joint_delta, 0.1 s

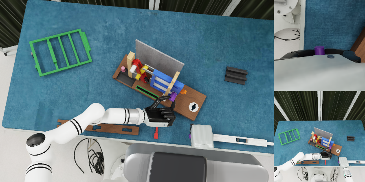R joints -11 -99 18 -123 -55 60 -91, 263 -208 40, -3 17 -98, 100 9 -1, 17, tips -9 82 131, -8 123 137, -15 90 84, -33 89 79, -52 94 76. L joints -43 -118 -50 -62 -143 34 66, 396 -103 137, 80 -54 25, -30 -73 -62, 16, tips -7 73 133, -5 114 140, 6 84 87, 23 85 82, 42 91 79. Camera 202 15 1118, 21 2 -98, 10 -99 0

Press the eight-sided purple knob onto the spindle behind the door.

R540563582486603466549483t500500500m500500500r500500500 L500500500500500500500484t500500500i500500500
